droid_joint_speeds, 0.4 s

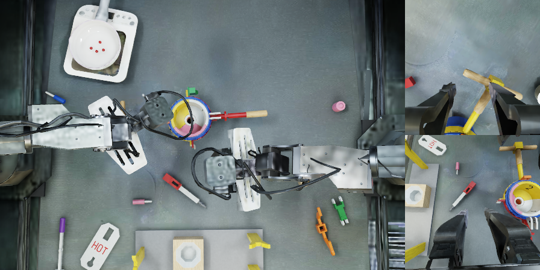R joints 1 -3 30 14 19 -15, -31 -14 135, -10 67 -74, 99 10 -4, 26. L joints 7 -4 28 2 68 -26, 40 178 104, 2 6 -100, 86 52 4, 40. Camera 0 7 849, 7 0 -100, 0 -100 0

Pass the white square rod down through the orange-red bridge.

[0.03, 0.00, 0.01, -0.07, 0.00, 0.10, 0.57, -0.33, 0.29, -0.19, 0.01, -0.08, 1.07, 0.32]
